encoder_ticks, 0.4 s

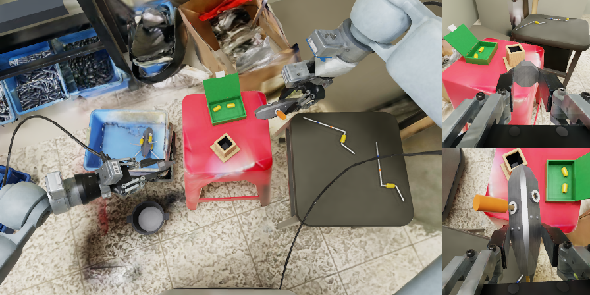R joints 58 48 -89 80 50 -11 -82, 489 -139 573, -14 41 -90, 95 30 -1, 35. L joints 139 -13 -91 -124 -65 1 43, 353 153 536, 36 -88 -31, -92 -38 1, 26. Camera 154 3 1285, 31 1 -95, 0 -100 -1
2713,2594,1035,2954,2620,1924,1114,35,3631,1898,1018,638,1308,2060,2542,26

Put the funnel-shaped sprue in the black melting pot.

2713,2594,1035,2954,2620,1924,1114,0,3640,1811,970,635,1362,2114,2620,0
